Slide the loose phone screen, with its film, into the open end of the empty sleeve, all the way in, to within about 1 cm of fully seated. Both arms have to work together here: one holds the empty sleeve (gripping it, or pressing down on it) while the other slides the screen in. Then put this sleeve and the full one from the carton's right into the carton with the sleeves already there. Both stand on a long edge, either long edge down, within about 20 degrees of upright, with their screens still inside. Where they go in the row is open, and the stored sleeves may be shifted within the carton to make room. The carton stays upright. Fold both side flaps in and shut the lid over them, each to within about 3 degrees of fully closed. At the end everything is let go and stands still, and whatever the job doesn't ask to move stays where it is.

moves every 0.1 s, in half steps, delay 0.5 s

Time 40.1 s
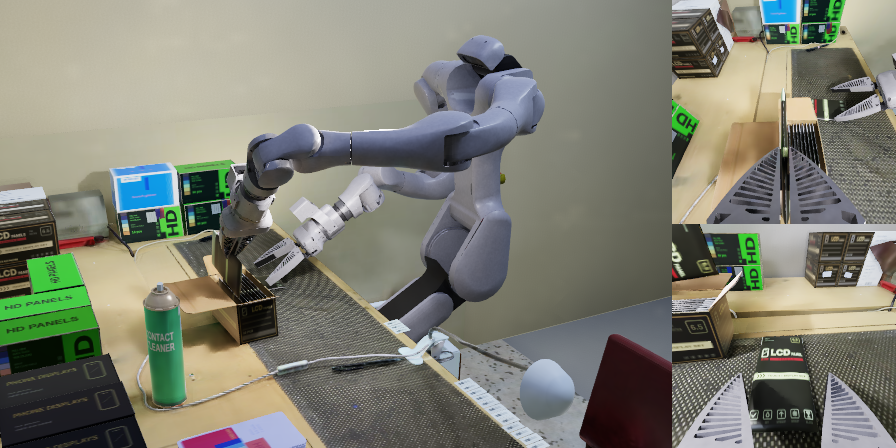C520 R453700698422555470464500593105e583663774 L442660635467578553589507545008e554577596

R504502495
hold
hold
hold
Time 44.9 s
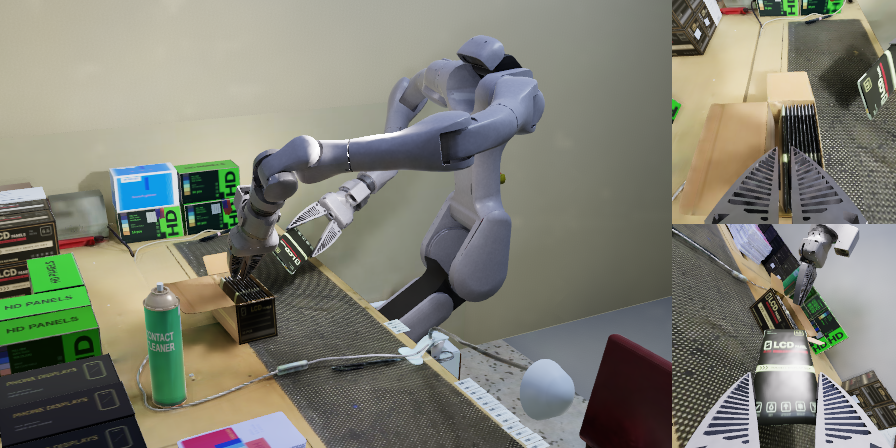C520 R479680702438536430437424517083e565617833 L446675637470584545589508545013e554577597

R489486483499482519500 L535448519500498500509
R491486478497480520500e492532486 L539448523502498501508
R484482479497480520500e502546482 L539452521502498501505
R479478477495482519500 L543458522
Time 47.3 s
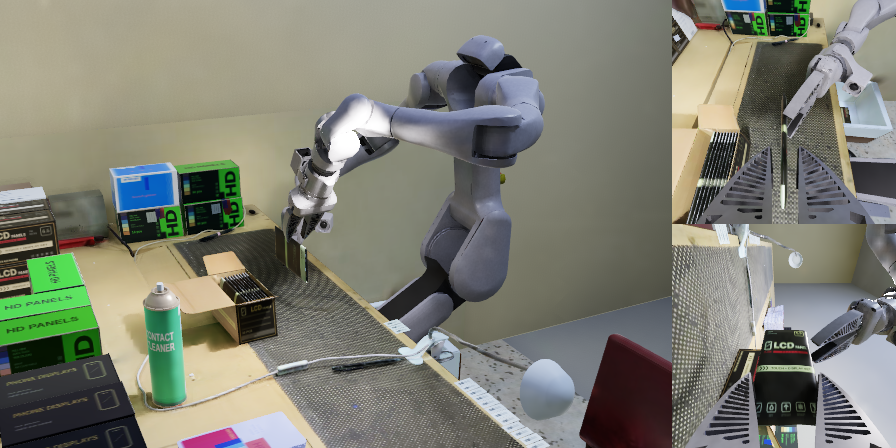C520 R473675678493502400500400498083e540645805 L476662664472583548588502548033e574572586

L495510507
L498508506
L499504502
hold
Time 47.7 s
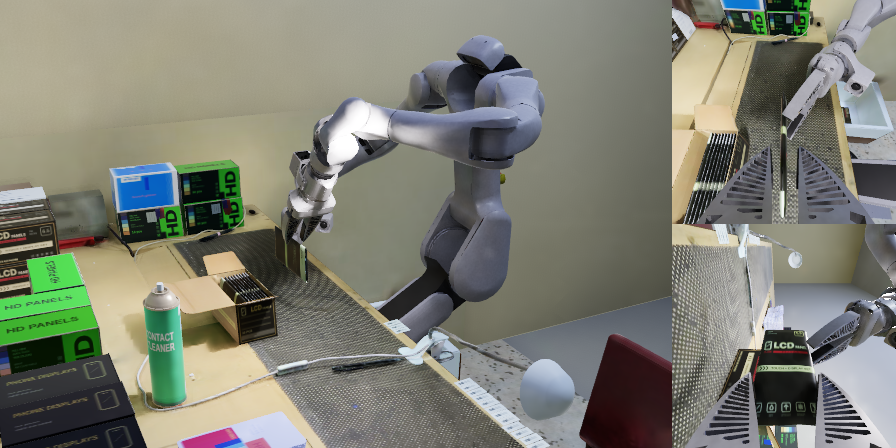C520 R472675678493502400501400498083e540645805 L476664665472583548588502548033e573573587

hold
hold
hold
hold
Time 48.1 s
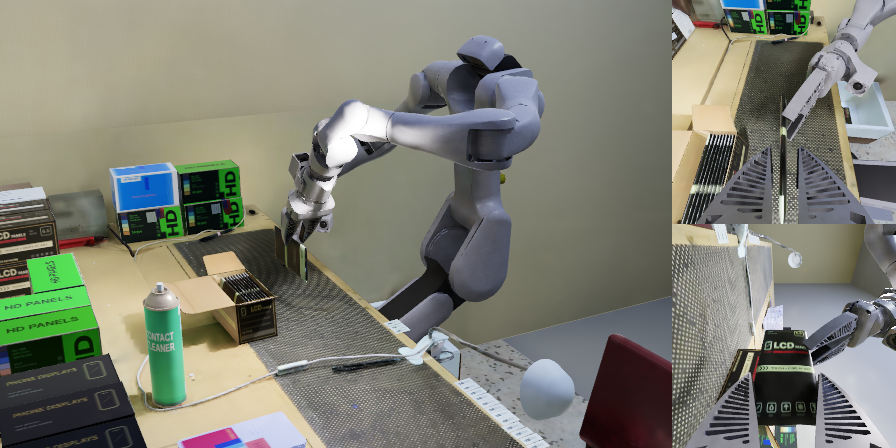C520 R472674678493501400501400498083e539645805 L475665666472583548588502548033e572573587

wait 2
L498502499500500500495
L498502499500500500495
L500500500500500500490
L500500500500500500490
L500500500500500500490
L500500500500500500491
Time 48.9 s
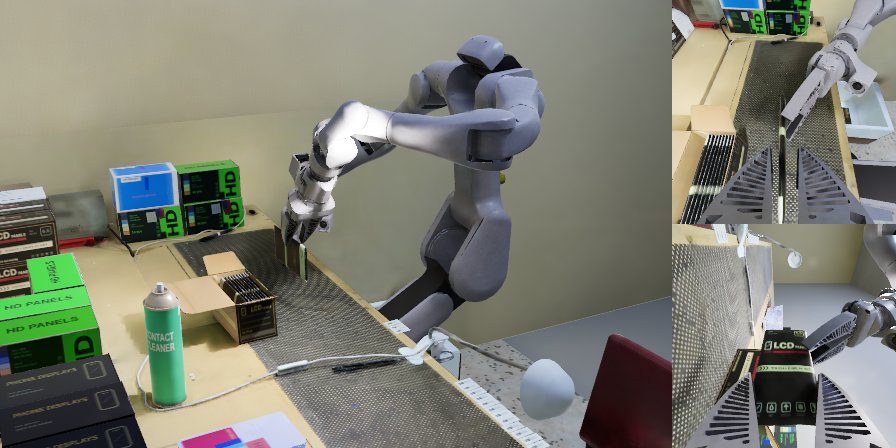C520 R472674678493501400501400499083e539645805 L475665666472583548588502548032e572573587

L500500500500500500492
L500500500500500500494
L500500500500500500495
L500500500500500500495
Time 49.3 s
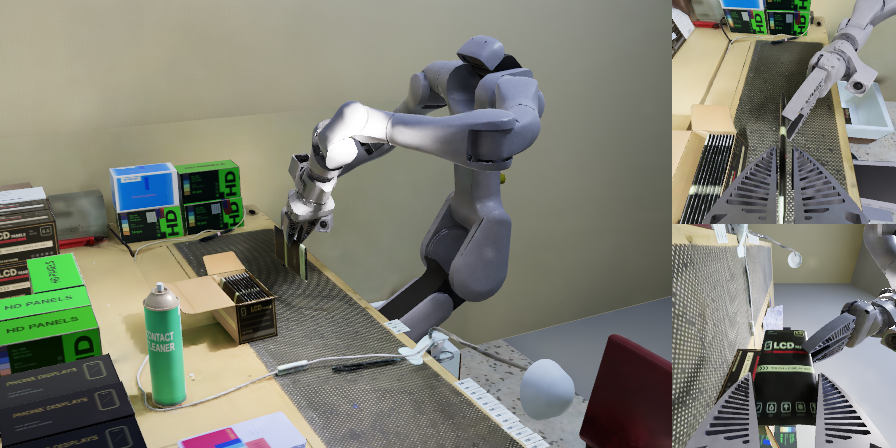C520 R472674678493501400501400499083e539645805 L475665666472583548588502548017e572574587

L500500500500500500495
L500500500501500498505
R500500500500500500517
R500500500500500500517
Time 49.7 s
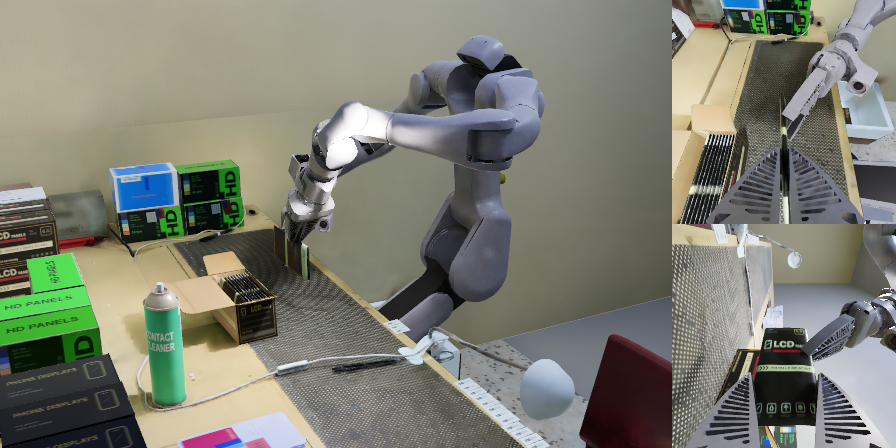C520 R472674678493501400500400499082e539645805 L475665666472583548588502548008e572574587

R500500500500500500512
hold
hold
hold
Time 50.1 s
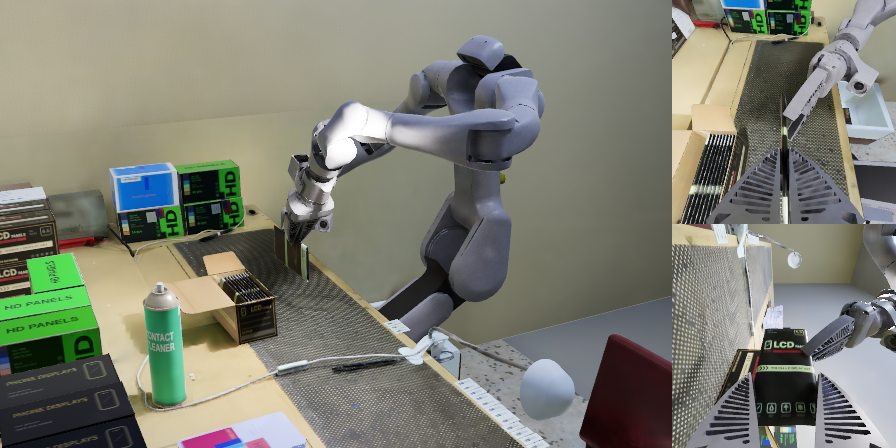C520 R472674678493501400500400499085e539645805 L475665666472583548588502548008e572574587

hold
R506500530
R513500558
R516506550
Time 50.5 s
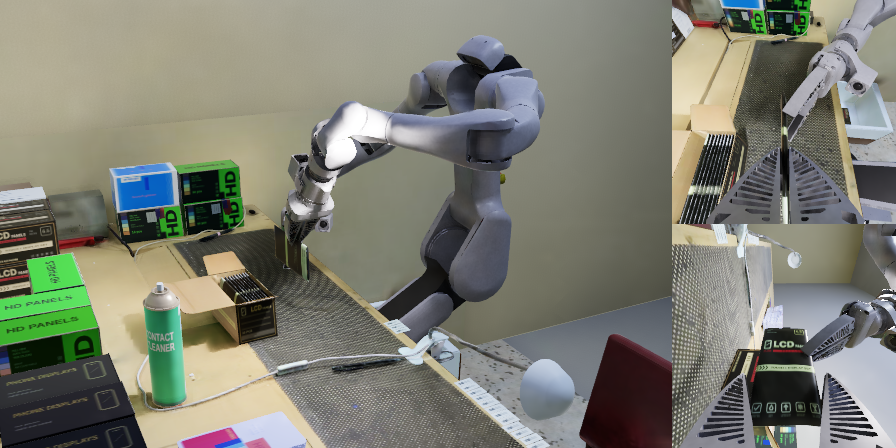C520 R472674678493501400500400499099e540645806 L475665666472583548588501548008e571574587

R504510548503498499495 L491474490501500503500
R489506558500498500495 L480448480502500505500
R484506554502500501490 L474444478
R480502554502500501490 L461462467502500507500
R479502563502500501490 L448474455502502507500
R481504551502500501490 L458484463
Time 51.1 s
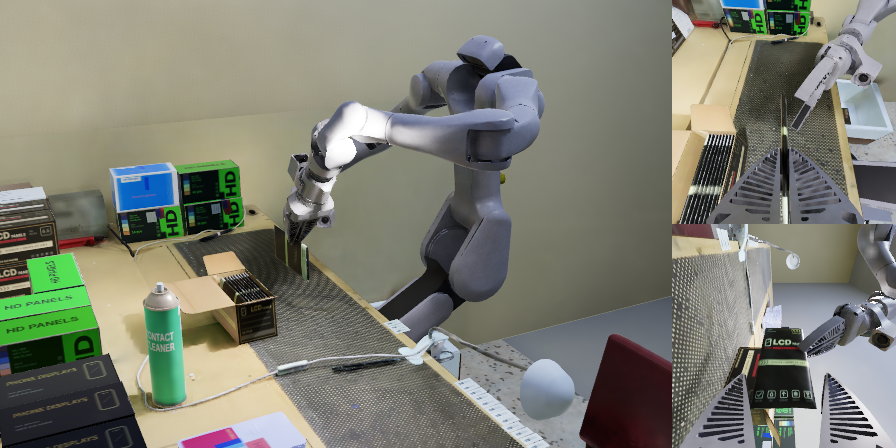C520 R473674686493500400500400500098e541642810 L475665666473583549588501548008e571573587

R493504525502500501490 L457490465502502505500
R500502506502500501490 L450494456502502505500
R504502501500500500490 L452498457
R502502501500500500490 L453498459502500505500e481520506
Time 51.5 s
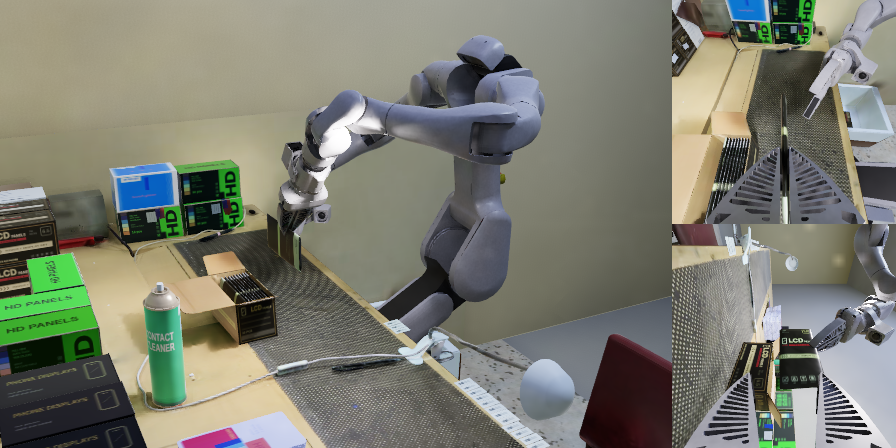C520 R470674697493500400500400500083e540639812 L470656661470581550588503548008e572571587

R500502500500500500490 L448498455504502508500e478522507
R500502500502500501490 L457506461
R502502501502500501490 L460506464
R499500502500500500492e504508495 L459504466501500503500
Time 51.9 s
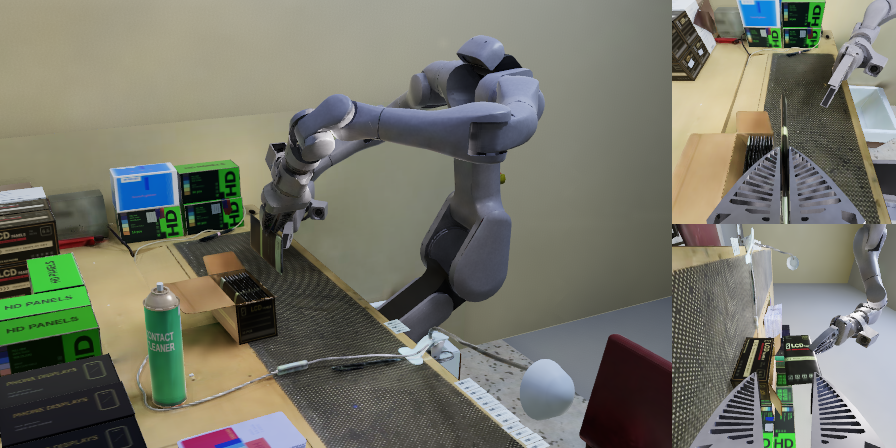C520 R469674702493501400501400499067e539638813 L461654652469580551588504547008e569571588

Re503510492 L464504470502500505500
R504506500 L474506478
R503502499 L481512482
R502502501 L485516488
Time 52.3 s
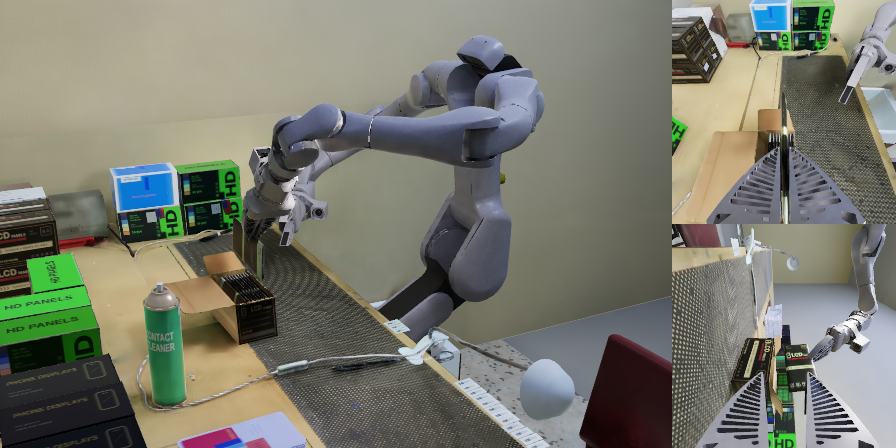C520 R469674702493501400501400499050e539638813 L452654644466578553588506547008e565573590

L490518492
L492516493
L494512493
L493510495
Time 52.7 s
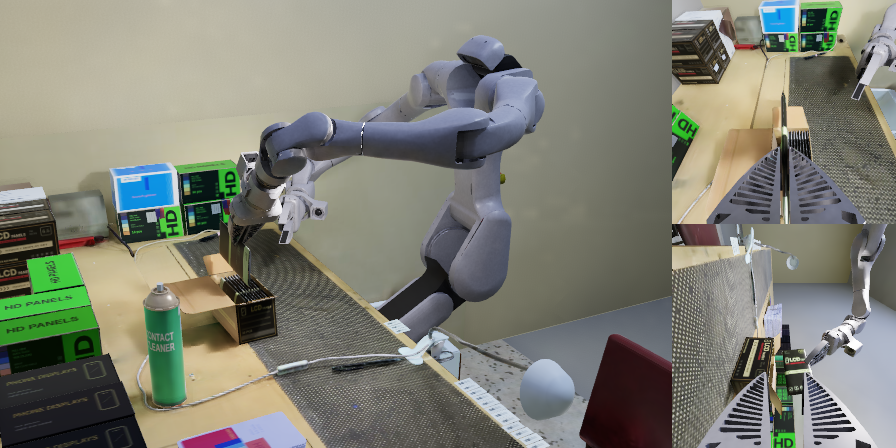C520 R468674702492501400501400499044e539639812 L446654638465577554588507547008e561574592

L495510496
L496512494
L496512494e488492508
L497508497e490490509
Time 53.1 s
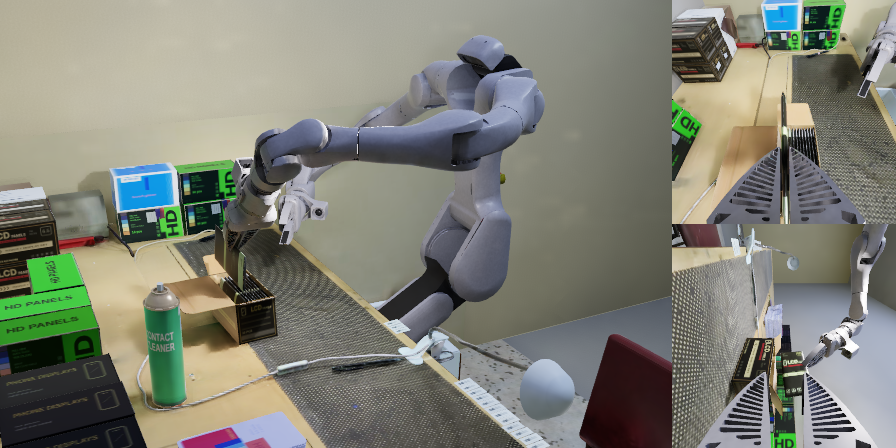C520 R469674702493501400501400499044e539639812 L443657636465576554588507547008e558576594

Re505508493 L489488500
Re505508493 L493492502
R503504497 L497498503
L497498503
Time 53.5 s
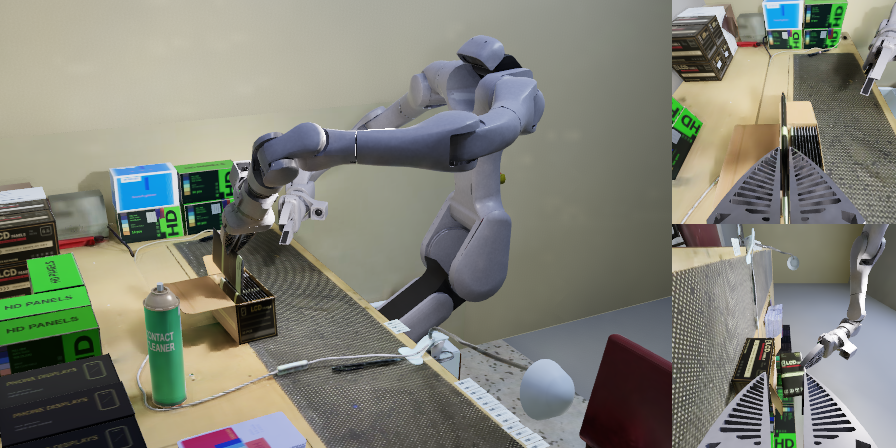C520 R469674702493501400501400499044e539639812 L443659635465577554588507547008e557576595

L497498503
hold
hold
hold
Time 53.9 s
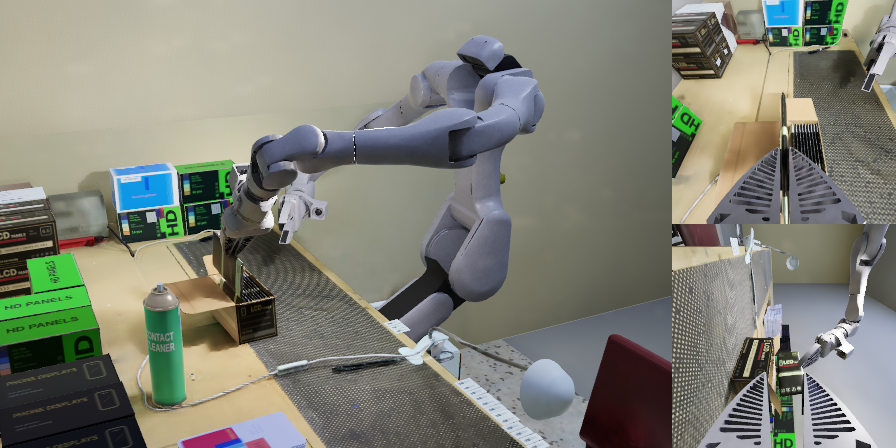C520 R469674702493500400501400499044e540640811 L442659635465577553588507547008e556575596

hold
hold
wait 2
L502510501
L502522501498502499500
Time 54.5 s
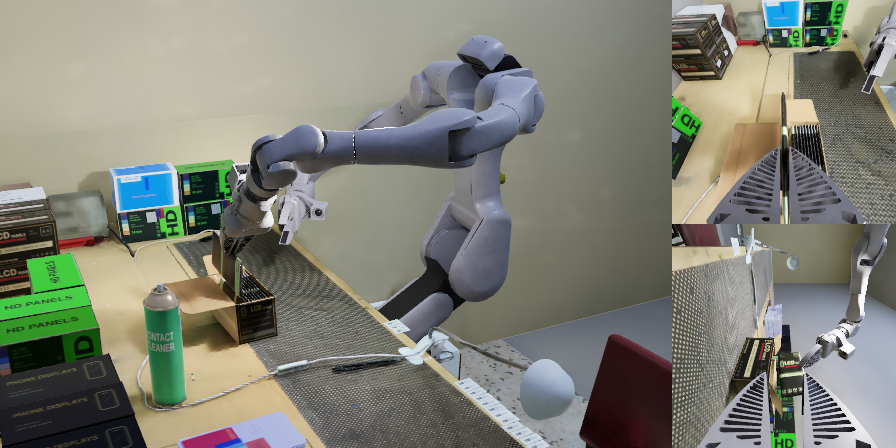C520 R469674702493501400501400499044e540640811 L442659635465577554588508547008e556575596

L502528501
L502530501
L505524491
L508516484
L505514487494500498500
L501518496491500495500
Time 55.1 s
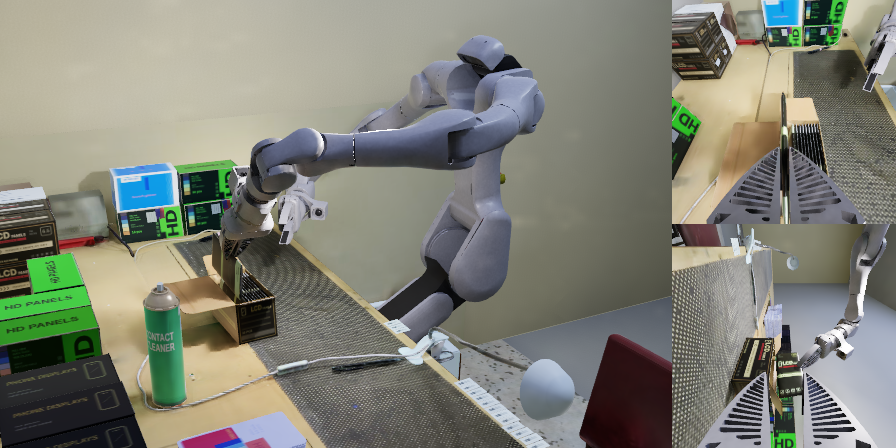C520 R469674702493501400501400499044e540640811 L442661635465577554588508546008e555576596

L499516504489500494500
L497514503489500496500
L496514500489500496500
L497514503489500496500e483482517
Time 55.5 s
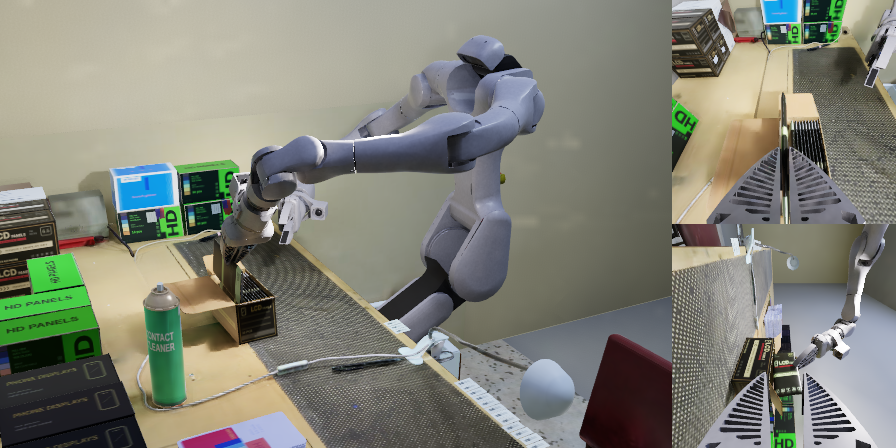C520 R469674702493501400501400499044e540640811 L442665635465577554589508546008e555577596

R482500502506504485495 L497524501492500497500e484492513
R464500504510508472495 L496526500
R457498506512510468490 L498538499
R458500504512510466490 L500546500
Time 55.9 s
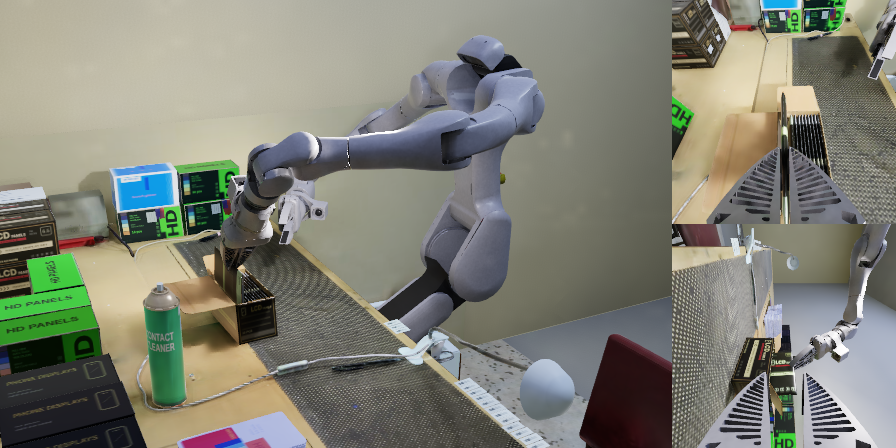C520 R469674702493501400501400499044e540640811 L442668635468581549589507545008e553576598

R461506503512508466490 L502534501
R455504500512508466490 L504526500497500501500
R452500497512510466490 L505520498497500503500
R452502497514512469490 L505520498497500503500
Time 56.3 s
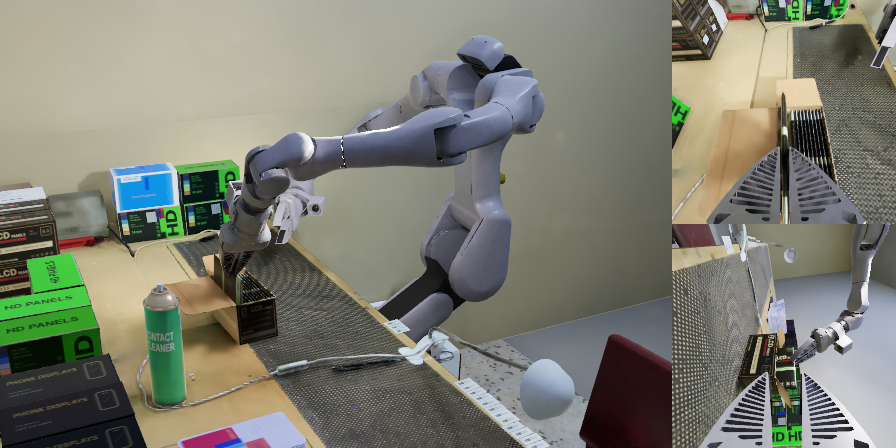C520 R464674702489506401487401495037e539639812 L441673636469583546589508545008e550576600

R458504493514510469491 L504524495
R459506491514510467493 L504528495
R460504487514512467495 L504520495498500499514
R463504484514512469495e484498492 L503510497498500499506
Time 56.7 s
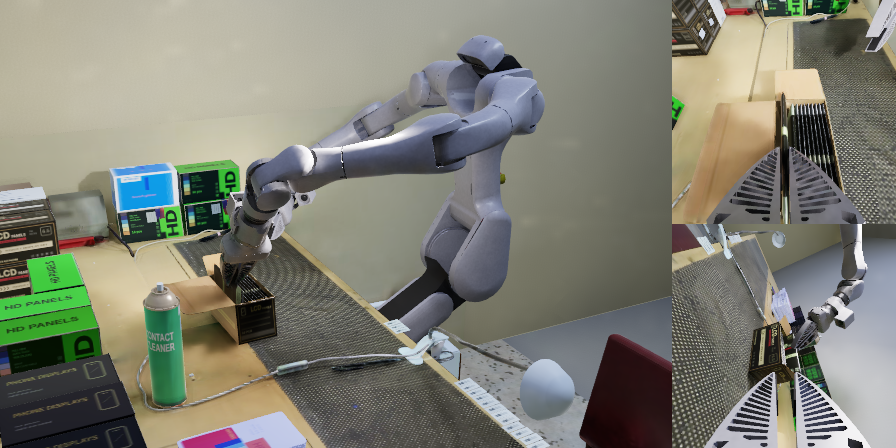C520 R457675702486518403461408489020e535635813 L441678636468583546589509545008e550579600

R466508481512510466500e481506482 L501504496
R468506477511512464500 L501504496
R471506474512510468500 L505474498
R473504475510510472500 L511444500
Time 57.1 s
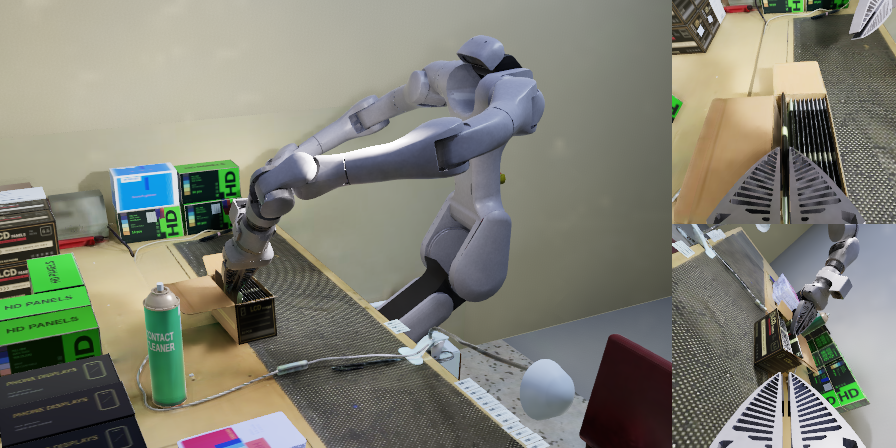C520 R449676700485530406440422485004e531631814 L442682636467583545588510546009e550580599

R480502480506508479500 L509442499
R484502479506506479500 L523464479505492504500
R485508477509508476500 L541484458511484504500
R481504476508508477500 L546494444511482504500
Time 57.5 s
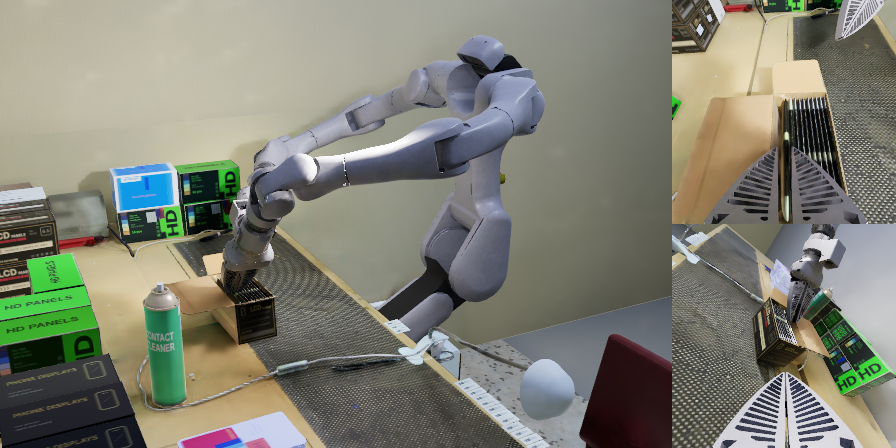C520 R443677697487542410422440483000e527631812 L442682637467583545588510546014e551580599

R485504471506508477500 L549496443511480504495e585518455
R484506468507508475500 L552494445513480505495e592520459
R485506471506508477500 L556508446513480500500
R485502471506508477500 L552504447512480502500
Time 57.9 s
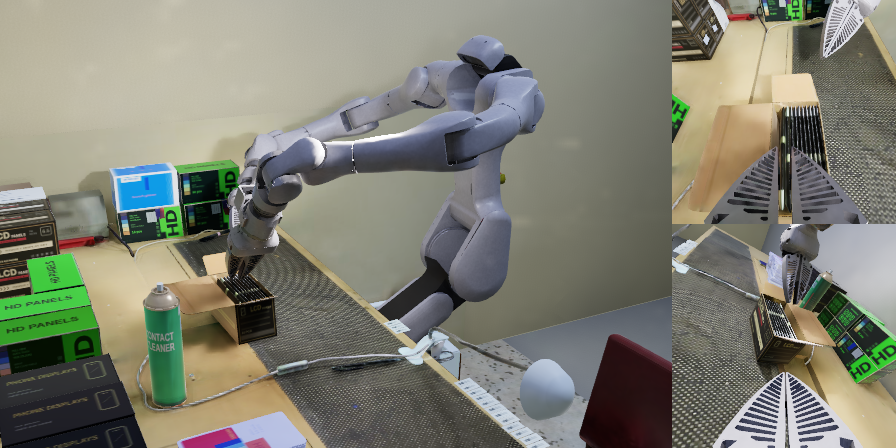C520 R439679693490549414412455484000e522631807 L446674635465582546587511548014e557577595

R490506471510508474500 L550494446511480504500
R489504472509508476500 L548496450511482504500
R486502467507508475500 L540510455511482504495
R487506465508508473500 L533522461511482504495
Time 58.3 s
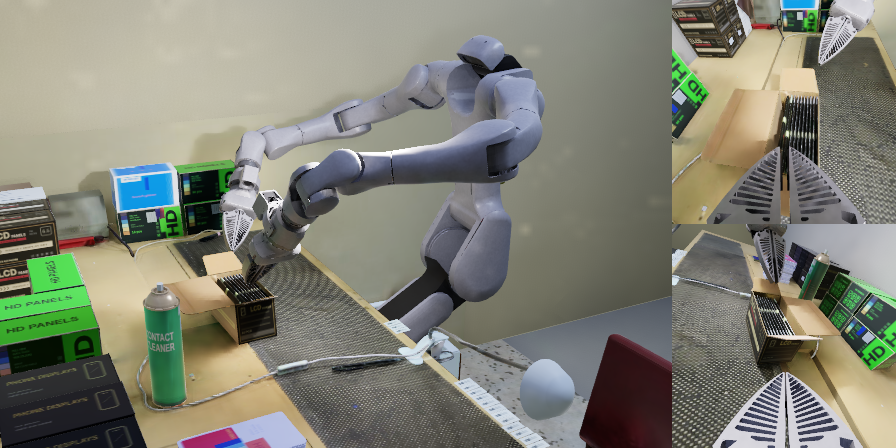C520 R436680688494555417405471487000e516632800 L454672625456576547580509560007e574579586

R490502469506506479500 L527524472509486503500
R494498483503504491500 L517528487506492502500
R498500495 L508528496504494501500
L504526500504494501500
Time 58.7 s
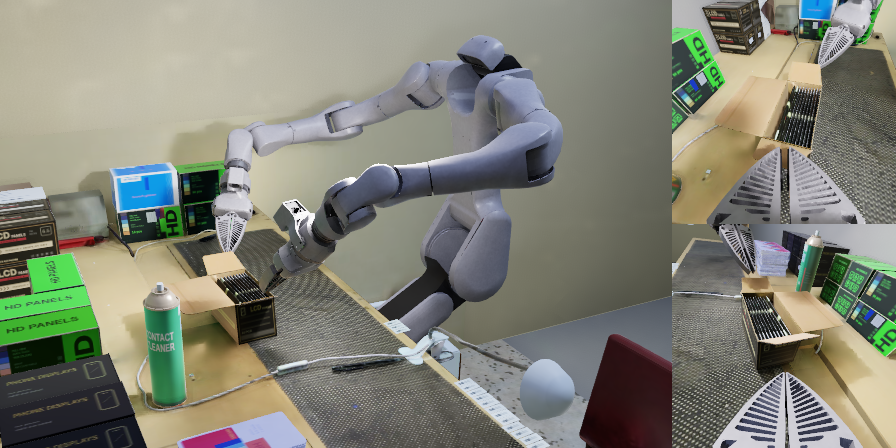C520 R434682683500561421401488491000e510631791 L463672615448571547571506570004e588580583

L503522499
L502518501503498499500
Re493488506 L500514500502498501500
Re493486508 L500512500502498501500
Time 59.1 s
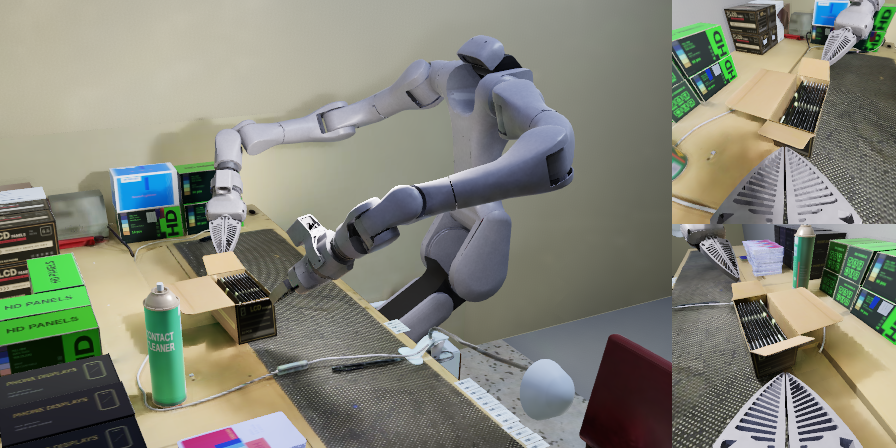C520 R433683678505563422400500494000e505630783 L467677610442568546565504576000e594582582

R493492502 L502510501502498501500
L500510500502498501500
L502510501502498501500
L502508501
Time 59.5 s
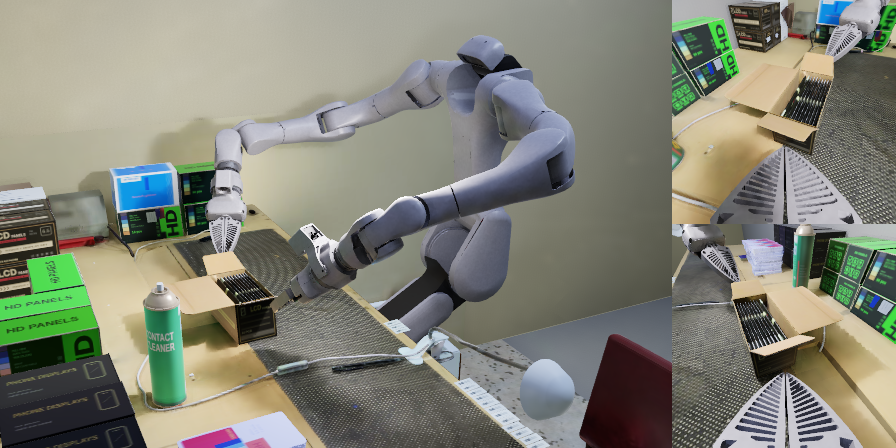C520 R433683678505564423400500494000e505630783 L468681610441567545563503578000e594583582

L502504501
hold
hold
hold
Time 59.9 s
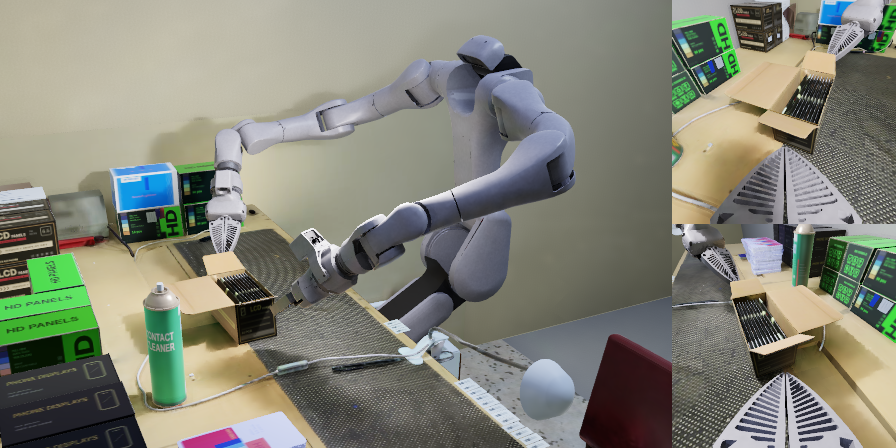C520 R432683678504564423400500494000e504628784 L468683610440566545562503579000e594584582

hold
R508496484 L490496516
R516490468 L482490532
R524488458 L478486543
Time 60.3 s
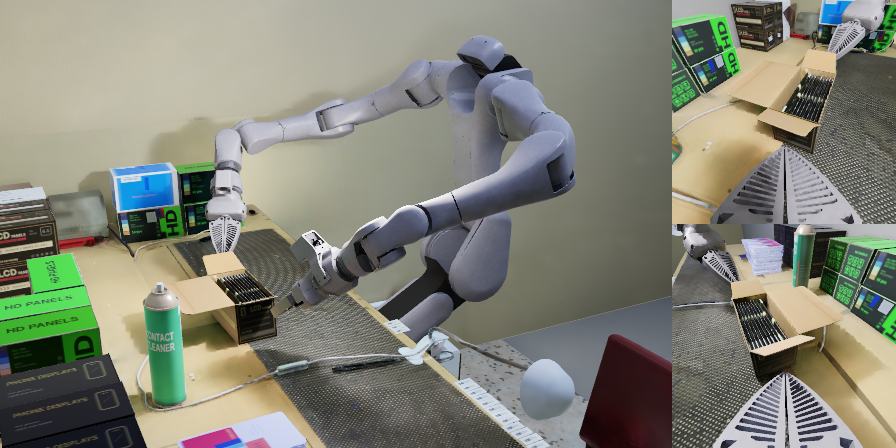C520 R433683678504564423400500494000e504628784 L468683610440566545561503579000e594585582

R526488458 L476482542
R526472458 L476468542
R524456458 L476454542
R524466451 L474466548
R526482448 L472486554
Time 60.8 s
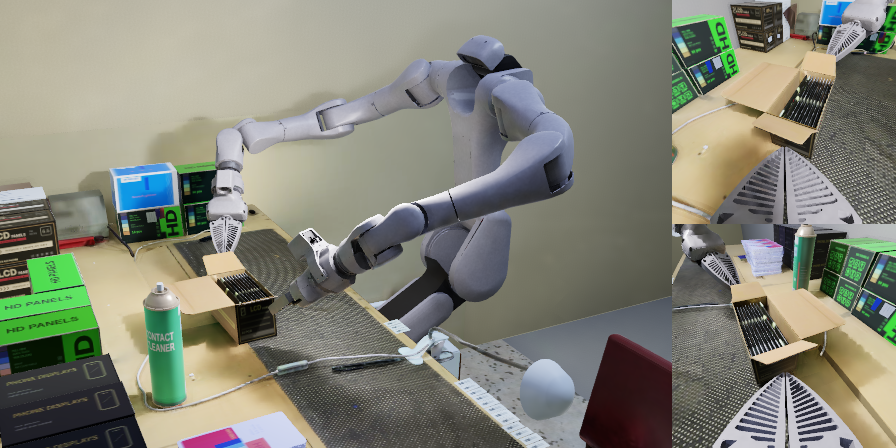C520 R434682675504564423400499494000e504628784 L466683613439566545561502579000e593584582

R528508446 L474508554
R527524450 L475522550
R522528470 L488524534
R512520490 L498518516e493520502
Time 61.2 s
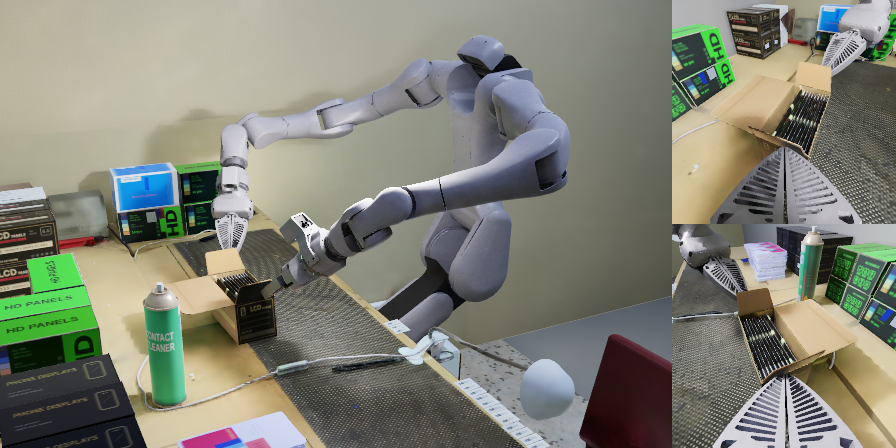C520 R439677667504564423400500494000e503628782 L461677621439566545561502579000e591583582

R504518500 L499512504e499516502
R504518500 L508524503
R499478519501500498506 L498490478501498498506
R492436538501500498506 L486454452501498503506
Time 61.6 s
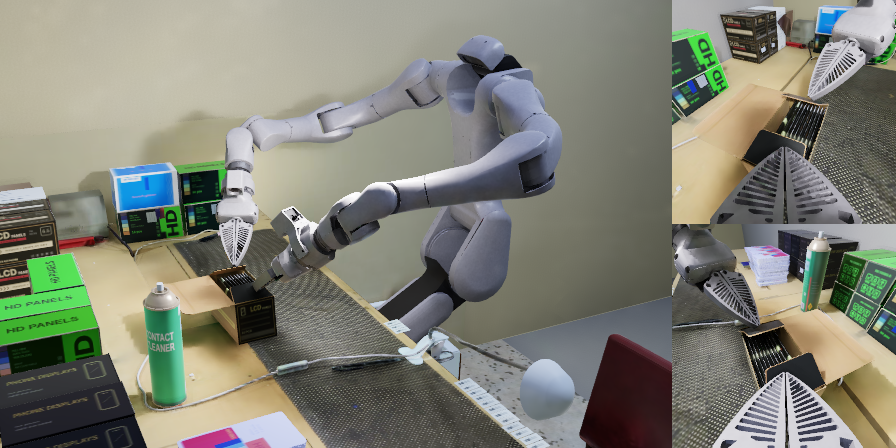C520 R443677657504563422400499494000e503630778 L456679630439565545561503579000e586585583

R487432557500500500515 L470460436502494505514
R490456567499500502514 L462486435504492508513
R495474571502502501508 L464500442505492508508
R499478572502500501514 L465504444505492508513
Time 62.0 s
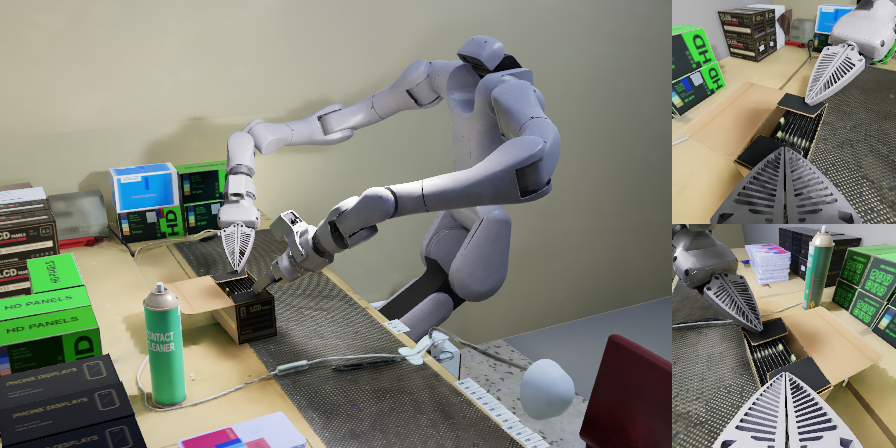C520 R444679657505563423400500494000e503630778 L456680631439565545561502579000e585587583

R501478573500500500514 L463502444505490508512
R499478572500500500508 L464502446505490508507
R501480573500500500515 L464504448506492507513
R498476574500500500514 L462504446506492507512
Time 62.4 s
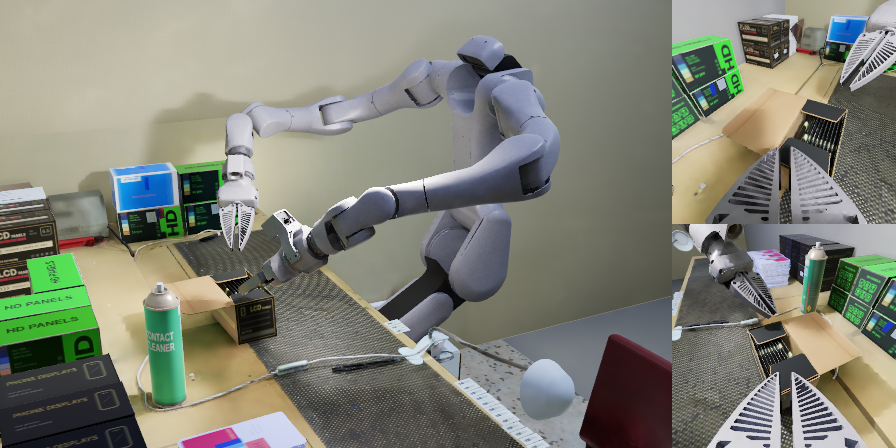C520 R442669667505563423400500494013e503626785 L450675619435562544557502582012e584586583

R498478574500500500508 L462502448504492508507e475534510
R499488544 L464524465504494508506e469542514
R503498516 L474564484504496501505
R504498500 L474572507
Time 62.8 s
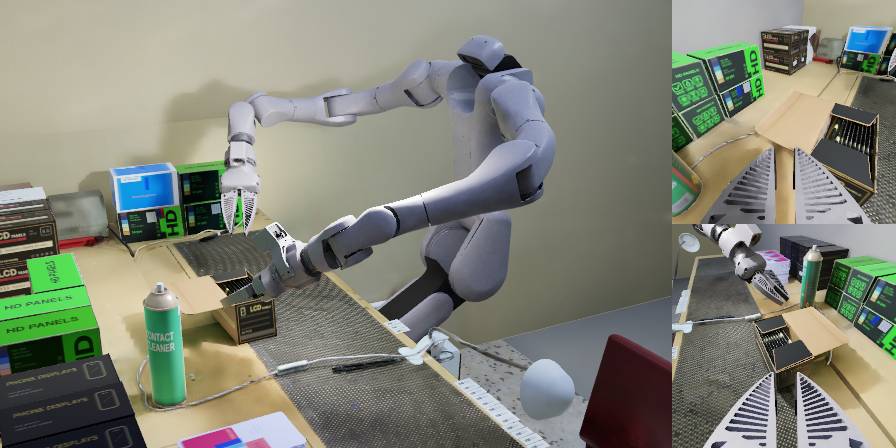C520 R442664681505563423400500494029e506622795 L443676607429557541551502586026e581590584

R503496499 L475568523
L485556524
L480528542
Re498488506 L471508562
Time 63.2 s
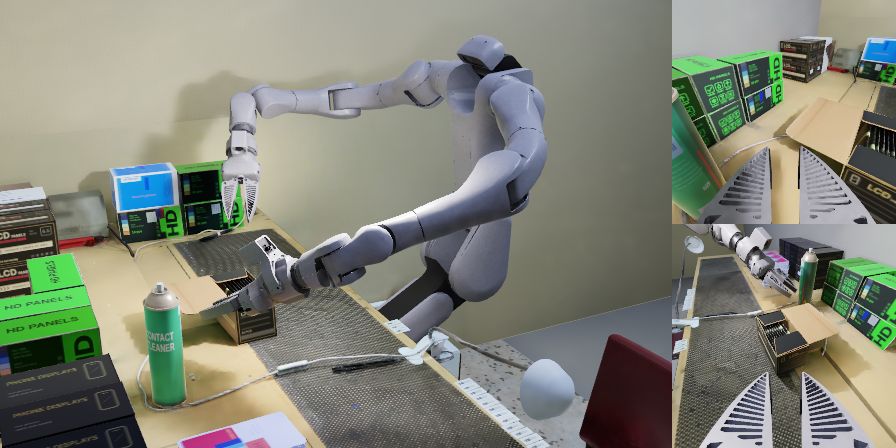C520 R442661692504563423400500494039e508619802 L436678597423551538546502589037e575596587

Re497486508 L480504548
R495498502 L492472521497506497500
L495442502496510494500e503470491
L494426500495512496500e501466492
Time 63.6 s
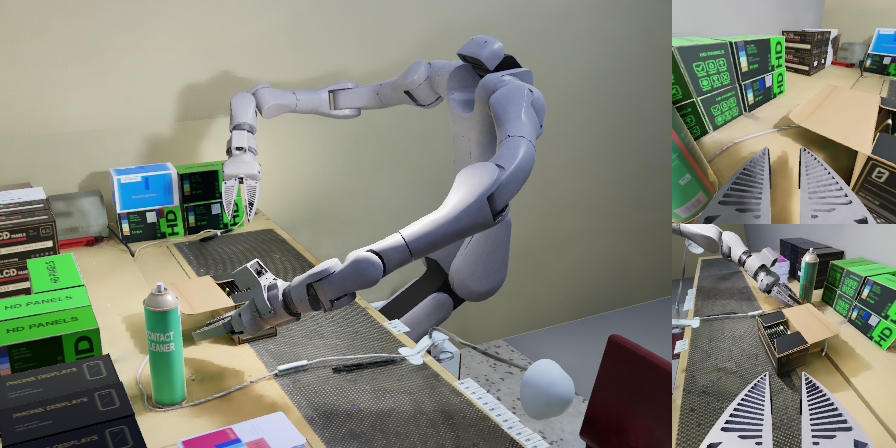C520 R442661692504563423400500494039e508619802 L431689600423551538545501589038e567602591

L508436507494516493500
L520434514493524491500
L517434511492522493500
L526444516492520493500
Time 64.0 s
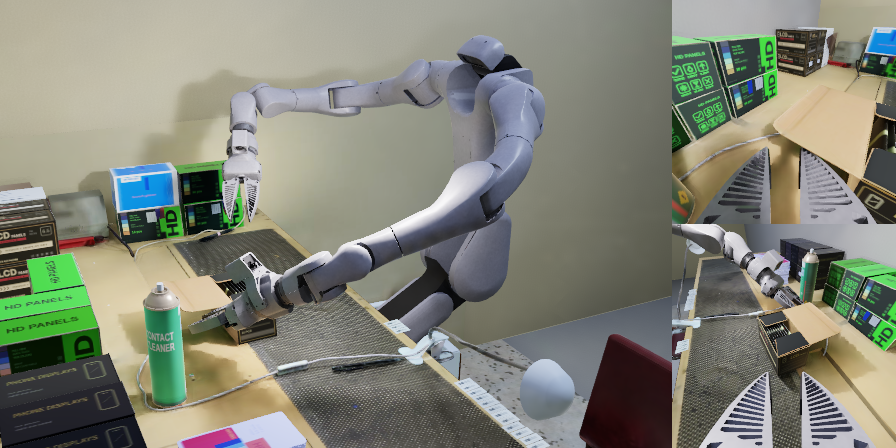C520 R442660692505563423400500494039e508618803 L428686607425552540547501588038e566601592

L543454527493522491500
L539464523492518493500
L543480522493512495500
L559494530493510495500
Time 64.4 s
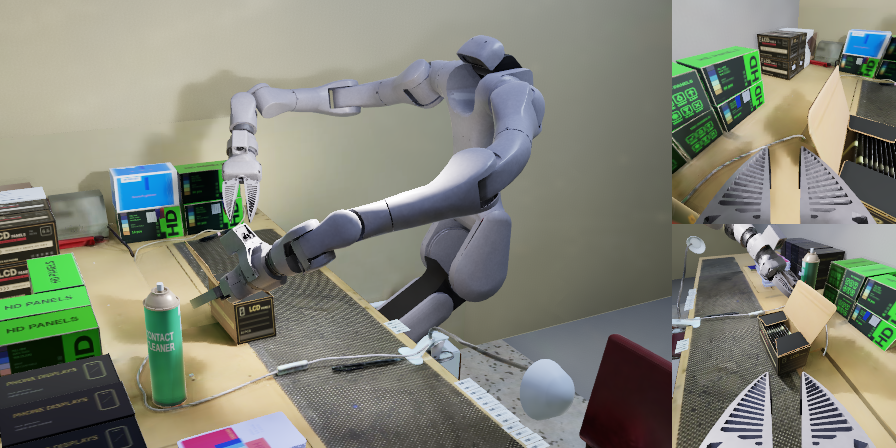C520 R442661692505563423400500494039e508618803 L430674609433557548559501581038e565594590

L551500519493506495500
L548516515
Re499490504 L552530521e553518483
Re499488504 L548532520e545522487
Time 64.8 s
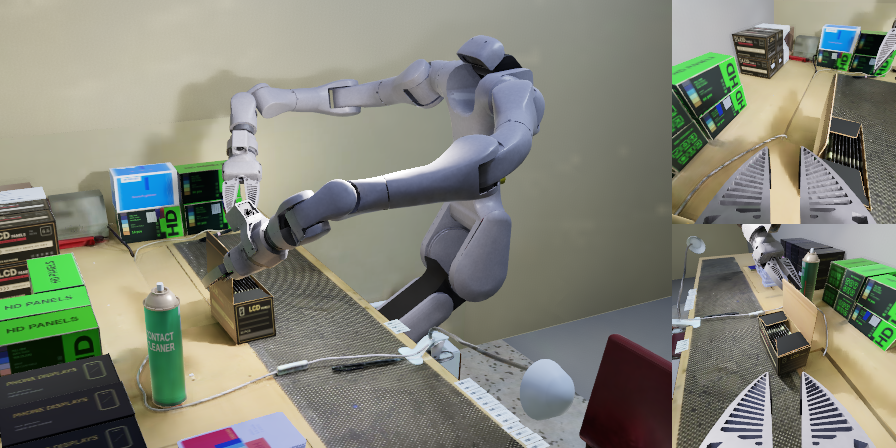C520 R442661692505563423400500494039e508617803 L437666615443562553569501573038e567587589

R496492500 L546556513
L540564513
L528554510
L517542506
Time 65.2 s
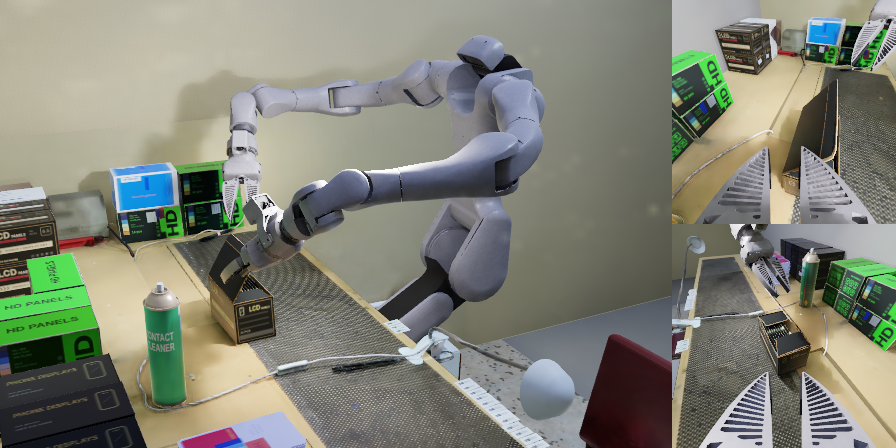C520 R442661692505563423400500494039e508617803 L447666620445565553572503570038e575586586

L506528502
L503520499
L501512498
L501510498
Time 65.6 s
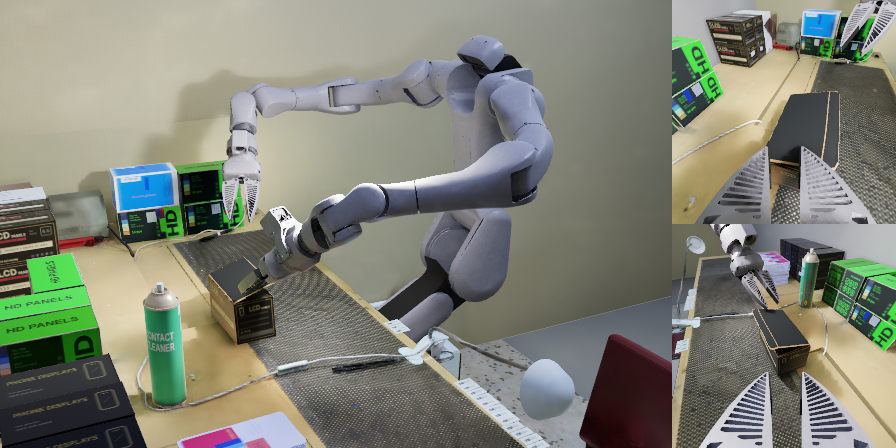C520 R442661692505563423400500494039e508616804 L454675623446565553571502570038e581589584

L510482491
L517454483
L513446481
L525448479
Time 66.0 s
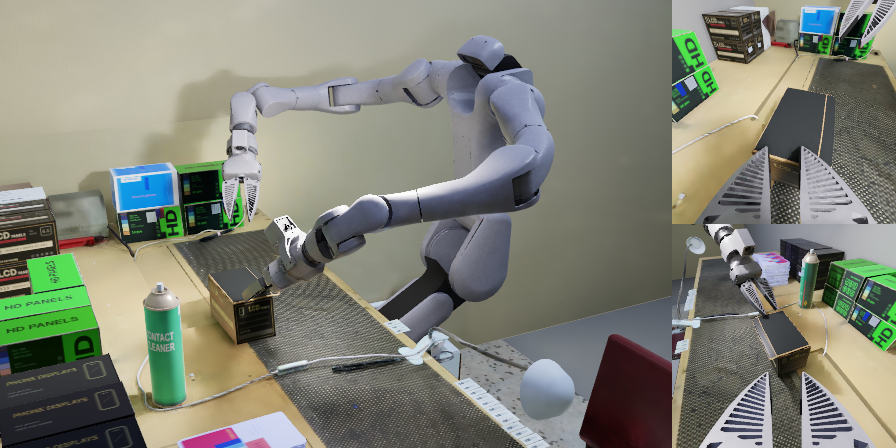C520 R442660692505563423400500494039e508616804 L456679624446565554571502570039e582591584

L540454478
L541460477
L524478486e529496498
L521482489e524500498
